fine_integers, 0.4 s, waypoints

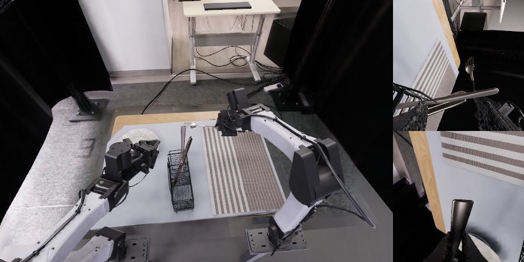R 409 -116 178, 50 36 -79, -85 3 -53, 10. L 301 133 211, 79 -48 -38, 31 -22 93, 48. Camera -125 11 815, 63 -4 -78, -8 -100 -1
40892,-11641,17795,-18223,16902,-1719,957,30070,13331,21100,17776,9656,6854,4827

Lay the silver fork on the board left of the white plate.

38201,-9846,27480,-15905,14245,-6140,0,31259,7157,28546,15985,11813,9119,4926
